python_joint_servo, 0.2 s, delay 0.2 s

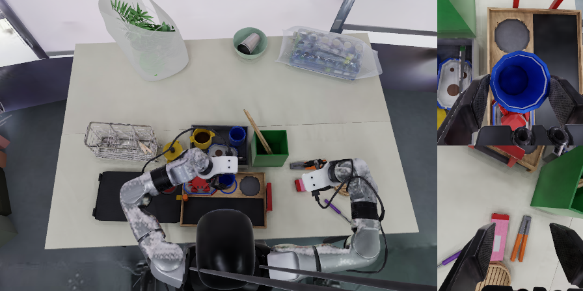R joints -23 -93 14 12 27 -29 78, 250 -258 142, 22 43 -88, 90 25 35, 57. L joints -87 46 -59 -11 -48 61 -50, 257 -13 123, -6 -51 -86, -100 6 3, 58. Camera -26 20 1103, 37 -1 -93, -3 -100 0
right.servo_j([-0.408, -1.626, 0.236, 0.212, 0.463, -0.506, 1.364])
right.gripper.move(0.057)
left.servo_j([-1.519, 0.811, -1.037, -0.198, -0.835, 1.064, -0.881])
left.gripper.move(0.058)

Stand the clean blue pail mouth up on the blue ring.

right.servo_j([-0.652, -1.518, 0.445, 0.216, 0.167, -0.252, 1.440])
right.gripper.move(0.056)
left.gripper.move(0.017)
